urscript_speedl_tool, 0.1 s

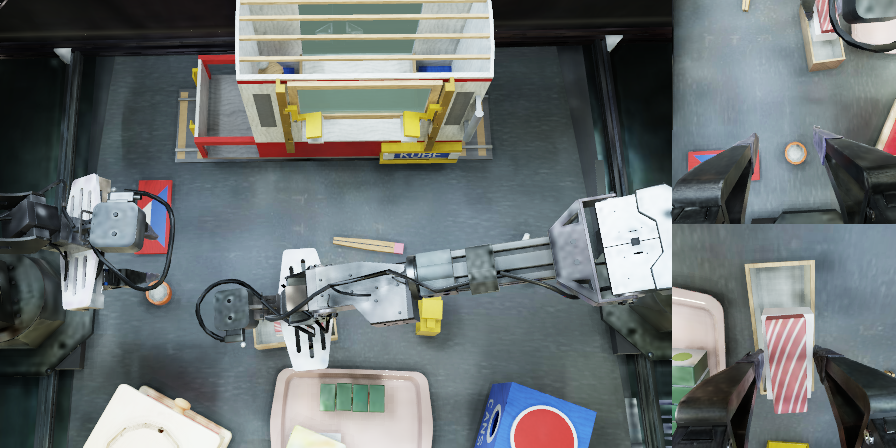R -48 907 110, -19 98 -2, -9 0 100, 36. L -231 796 175, 57 82 1, 3 -1 -100, 43. Camera 976, 0 96 26, 100 0 0

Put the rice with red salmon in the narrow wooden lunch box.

speedl(in_tool([0.009, 0.018, 0.015, 0.00, 0.04, 0.02]), a=5) # right
rq_move(255) # right
speedl(in_tool([0.000, 0.000, 0.000, 0.00, 0.00, 0.00]), a=5) # left
rq_move(70) # left
